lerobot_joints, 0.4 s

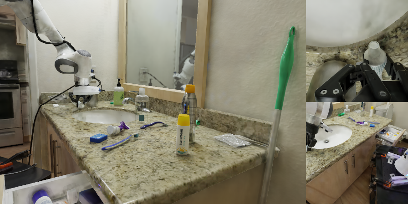R joints 10 28 -11 -115 61 147 -104, 660 34 20, 31 39 -87, -79 62 0, 33. Camera -278 -844 235, 91 39 -15, 40 -92 3
{"j1.pos": 9.8, "j2.pos": 28.5, "j3.pos": -11.5, "j4.pos": -114.6, "j5.pos": 60.7, "j6.pos": 147.4, "j7.pos": -104.0, "grip.pos": 38}

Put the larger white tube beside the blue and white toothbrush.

{"j1.pos": 10.8, "j2.pos": 21.4, "j3.pos": -12.9, "j4.pos": -119.3, "j5.pos": 56.4, "j6.pos": 146.0, "j7.pos": -100.7, "grip.pos": 0}
